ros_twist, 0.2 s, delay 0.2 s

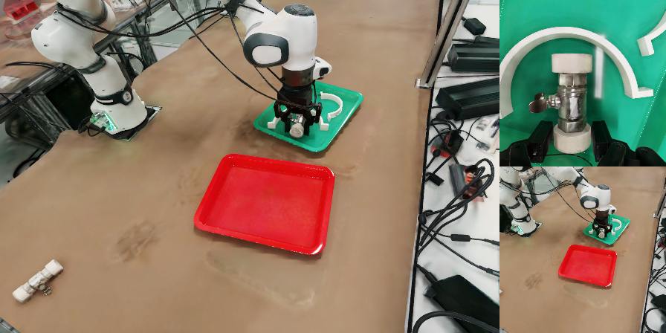R 630 115 27, 0 0 -100, 100 8 0, 43. Camera 838 -536 642, -35 56 -75, 90 41 -12

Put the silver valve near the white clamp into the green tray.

twist: {linear: {x: -0.003, y: 0.001, z: 0.041}, angular: {x: 0.00, y: 0.00, z: 0.00}}
gripper: {position: 0.056}
